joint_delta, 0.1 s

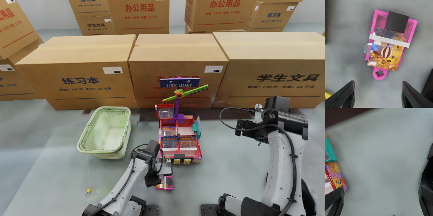R joints -24 75 95 -83 -1 -2, 250 -309 296, 42 -17 -89, -37 -93 0, 97. L joints -20 64 41 -64 8 57, 144 121 71, -2 -15 -99, -98 -21 5, 59. Camera -71 69 822, 68 1 -73, -1 -100 -2

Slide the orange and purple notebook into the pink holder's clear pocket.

R500500500500500500501 L453510510496471301511
